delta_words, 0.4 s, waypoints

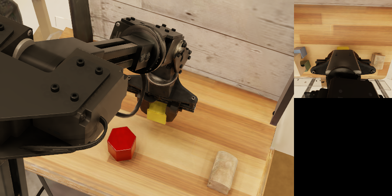R 18 577 311, 0 100 1, 94 0 -35, 29. Camera 640, 0 87 49, 100 0 0

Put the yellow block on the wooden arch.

R left 89 up 35 away 7 ccw 2 close 29
